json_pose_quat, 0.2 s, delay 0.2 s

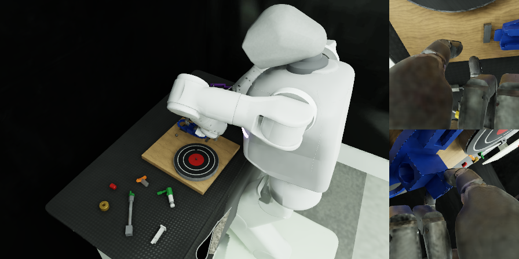R 435 -30 84, 15 69 -70, -99 12 -8, 23, tips -41 -81 195, -39 -112 195, -21 -77 97, -3 -80 91, 17 -87 79. L 315 -28 83, 10 4 -99, 55 -84 2, 19, tips -42 87 193, -41 112 193, -20 80 101, 0 82 92, 19 86 84. Camera -75 837 1086, 35 -61 -71, -86 -51 1
{"right": {"position": [0.435, -0.030, 0.084], "rotation": [0.313, -0.624, 0.681, 0.224], "gripper": 0.023, "thumb": [-0.041, -0.081, 0.195], "index": [-0.039, -0.112, 0.195], "middle": [-0.021, -0.077, 0.097], "ring": [-0.003, -0.080, 0.091], "little": [0.017, -0.087, 0.079]}, "left": {"position": [0.315, -0.028, 0.083], "rotation": [0.004, -0.957, -0.286, -0.055], "gripper": 0.019, "thumb": [-0.042, 0.087, 0.193], "index": [-0.041, 0.112, 0.193], "middle": [-0.020, 0.080, 0.101], "ring": [0.000, 0.082, 0.092], "little": [0.019, 0.086, 0.084]}}

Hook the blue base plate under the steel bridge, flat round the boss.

{"right": {"position": [0.433, -0.030, 0.076], "gripper": 0.000}, "left": {"thumb": [-0.042, 0.086, 0.193]}}
